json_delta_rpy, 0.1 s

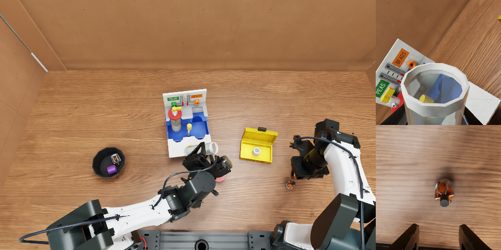R 210 -327 115, -8 2 -100, 7 -100 -2, 37. L 272 -1 190, 93 -25 -26, -36 -57 -74, 38. Camera -18 47 923, 46 1 -89, 1 -100 -1

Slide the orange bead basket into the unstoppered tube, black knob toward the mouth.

{"right": {"position": {"x": 0.7, "y": 0.4, "z": 0.3}, "grip": 0.38}, "left": {"grip": 0.29}}
